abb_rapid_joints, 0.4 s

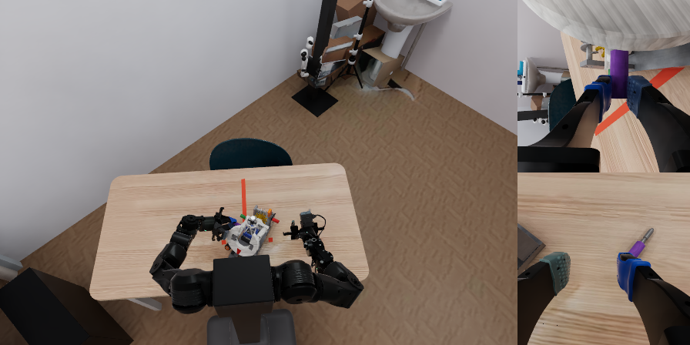R joints -4 55 -27 90 55 -12 0, 300 -232 106, 77 10 -63, 9 -100 -5, 42. L joints -35 -31 47 60 53 -12 -56, 312 44 126, 19 -87 -45, -47 32 -82, 15. Camera -162 -38 1334, 50 -3 -86, -8 -100 -1
T_ROB_R: MoveAbsJ [-3.8,55.4,-26.6,90.4,55.1,-12.1,0.4], vmax, fine, tool0;
T_ROB_R: g_MoveTo 41.8;
T_ROB_L: MoveAbsJ [-35.2,-31.2,47.3,60.1,53.0,-11.8,-55.7], vmax, fine, tool0;
T_ROB_L: g_MoveTo 14.8;

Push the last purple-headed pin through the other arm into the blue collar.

T_ROB_R: MoveAbsJ [-0.9,45.6,-26.5,81.2,54.4,-20.3,3.0], vmax, fine, tool0;
T_ROB_R: g_MoveTo 40.8;
T_ROB_L: MoveAbsJ [-34.8,-31.0,47.2,60.5,52.8,-11.8,-55.4], vmax, fine, tool0;
T_ROB_L: g_MoveTo 0.0;
